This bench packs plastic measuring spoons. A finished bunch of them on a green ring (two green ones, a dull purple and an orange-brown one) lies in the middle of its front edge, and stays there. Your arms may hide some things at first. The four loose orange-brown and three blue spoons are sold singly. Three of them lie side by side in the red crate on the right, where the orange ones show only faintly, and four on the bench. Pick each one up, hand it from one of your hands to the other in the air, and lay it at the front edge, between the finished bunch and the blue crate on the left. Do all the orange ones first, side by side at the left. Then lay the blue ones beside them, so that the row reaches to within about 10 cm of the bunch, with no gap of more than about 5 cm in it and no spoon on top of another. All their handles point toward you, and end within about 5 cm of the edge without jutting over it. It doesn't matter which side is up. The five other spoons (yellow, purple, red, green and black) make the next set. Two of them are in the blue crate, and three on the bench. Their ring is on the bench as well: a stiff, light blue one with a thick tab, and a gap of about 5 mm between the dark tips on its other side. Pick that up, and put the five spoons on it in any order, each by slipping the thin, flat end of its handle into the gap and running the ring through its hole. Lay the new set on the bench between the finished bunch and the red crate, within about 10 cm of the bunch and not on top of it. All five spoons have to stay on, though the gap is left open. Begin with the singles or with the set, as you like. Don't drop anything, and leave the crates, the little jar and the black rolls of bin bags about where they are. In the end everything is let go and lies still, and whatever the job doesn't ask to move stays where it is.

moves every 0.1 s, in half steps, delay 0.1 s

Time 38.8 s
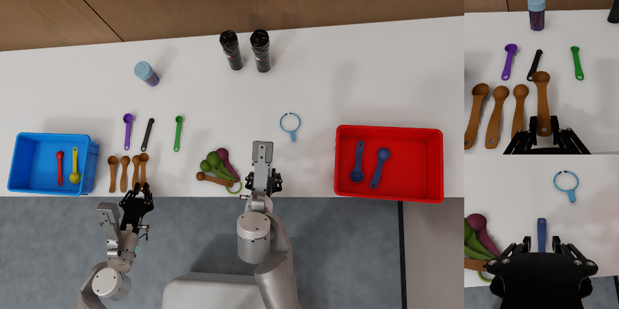C576 R488704275506582557400500510033e514663164 L402707270503543590600500497018e358663143

R506534518498500500495 L502532500
R506542518498500500495 L504536498
R505538510e515490513 L504524498498502500514
R502530502e515494507 L504512500498502500509
R504518502500500498478 L504504500500500500506
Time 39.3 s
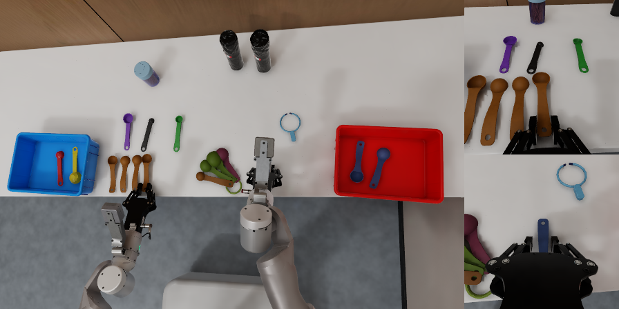C576 R488712278505582557400499510028e515662167 L402713271504543590600500496023e359663144

R502512500500500498478 L504502498
R502506500500500498483 L504496496
R502504500500500500486 L503490492
R502504500500500500486 L506466481500506500500
R502504498500500500486 L509446473500512500500
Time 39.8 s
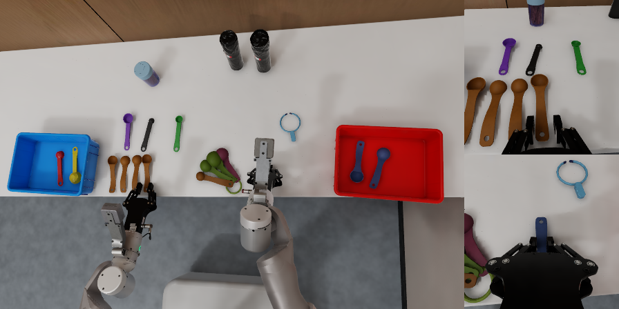C576 R488714279506582557400500510015e517661167 L403709269505543590600500494026e357662144

R500494498500498500490 L536444482506536501500
R500484496500496500490 L563454492508558503500
R489464495502478498490 L566462497511566507500
R481452494504462496490e565474508 L571460503513568507500
R475448492508446495490e594452515 L569466503511568507504
